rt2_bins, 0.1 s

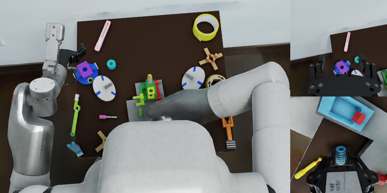R 234 -32 20, 2 3 -100, 83 55 3, 19. L 463 238 305, 80 -8 -59, -12 -99 -2, 70. Camera 10 23 1291, 28 -1 -96, -3 -100 0

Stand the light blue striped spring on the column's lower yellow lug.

0 132 129 131 135 119 119 234 128 128 128 128 128 128 0
